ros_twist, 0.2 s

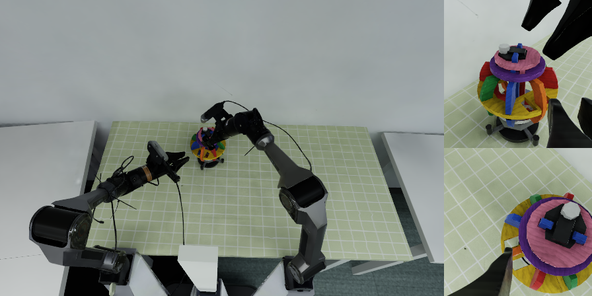R 421 -3 208, 37 45 -81, 77 -64 0, 99. L 329 100 191, 61 -75 -24, -77 -63 0, 19. Camera -128 -32 944, 55 0 -83, 3 -100 2

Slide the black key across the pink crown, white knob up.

right_twist: {linear: {x: 0.037, y: 0.036, z: -0.076}, angular: {x: 0.00, y: 0.00, z: 0.00}}
right_gripper: {position: 0.100}
left_twist: {linear: {x: 0.000, y: 0.000, z: 0.000}, angular: {x: 0.00, y: 0.00, z: 0.00}}
left_gripper: {position: 0.018}
